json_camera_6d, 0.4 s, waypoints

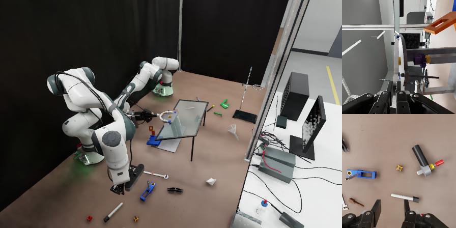R -220 357 932, -2 77 64, -46 56 -69, 40. L -128 11 1567, 98 -5 -17, 14 82 56, 8. Camera 1122, 0 -80 -60
{"right": {"position": [-0.220, 0.357, 0.932], "rotation": [0.890, 0.301, -0.341, -0.455, 0.563, -0.690], "gripper": 0.040}, "left": {"position": [-0.128, 0.011, 1.567], "rotation": [-0.113, 0.570, -0.814, 0.137, 0.820, 0.555], "gripper": 0.008}}

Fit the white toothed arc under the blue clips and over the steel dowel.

{"right": {"position": [-0.220, 0.357, 0.932], "rotation": [0.891, 0.300, -0.340, -0.453, 0.560, -0.693], "gripper": 0.040}, "left": {"position": [-0.121, 0.013, 1.564], "rotation": [-0.099, 0.567, -0.818, 0.136, 0.822, 0.553], "gripper": 0.000}}
